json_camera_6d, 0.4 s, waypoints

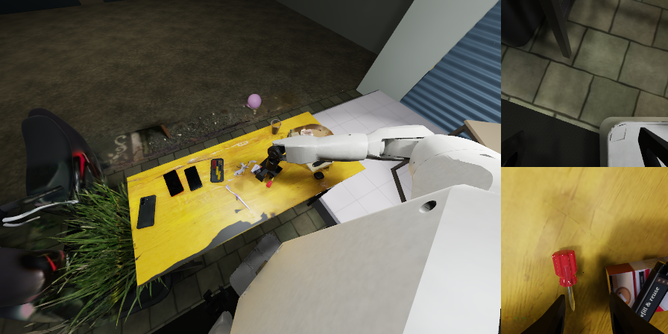R 97 50 832, -10 59 80, -75 -57 33, 36. L -224 787 928, -42 6 91, 70 -61 37, 89. Base. Head -45 60. Camera 825, 1 -50 -86
{"right": {"position": [0.097, 0.050, 0.832], "rotation": [-0.654, 0.566, -0.502, -0.750, -0.574, 0.329], "gripper": 0.036}, "left": {"position": [-0.224, 0.787, 0.928], "rotation": [-0.577, -0.789, -0.213, 0.700, -0.611, 0.368], "gripper": 0.089}, "base": [0.000, 0.000, 0.000], "head": [-0.788, 1.043]}

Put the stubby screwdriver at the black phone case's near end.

{"right": {"position": [0.108, 0.068, 0.829], "rotation": [-0.585, 0.611, -0.533, -0.806, -0.515, 0.292], "gripper": 0.036}, "left": {"position": [-0.224, 0.787, 0.928], "rotation": [-0.577, -0.788, -0.213, 0.699, -0.612, 0.370], "gripper": 0.089}, "base": [0.000, 0.000, 0.000], "head": [-0.788, 1.040]}
